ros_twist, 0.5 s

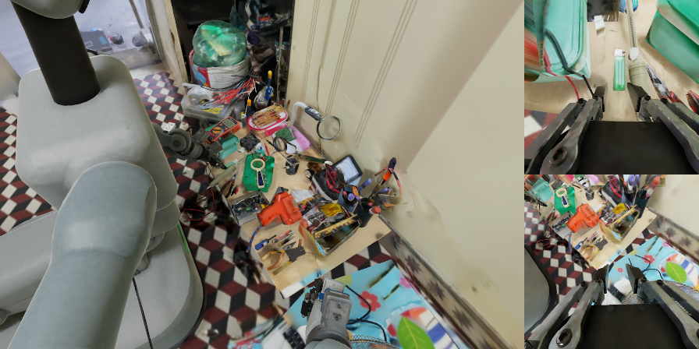R 305 -406 256, 42 44 -80, 72 -69 0, 32. L 312 292 20, 54 6 -84, 17 -99 4, 35. Camera 92 -487 955, 30 54 -79, 88 -47 1

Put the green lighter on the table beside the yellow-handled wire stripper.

right_twist: {linear: {x: 0.000, y: 0.000, z: 0.000}, angular: {x: 0.00, y: 0.00, z: 0.00}}
right_gripper: {position: 0.034}
left_twist: {linear: {x: 0.004, y: 0.003, z: -0.015}, angular: {x: -0.01, y: -0.01, z: 0.00}}
left_gripper: {position: 0.000}
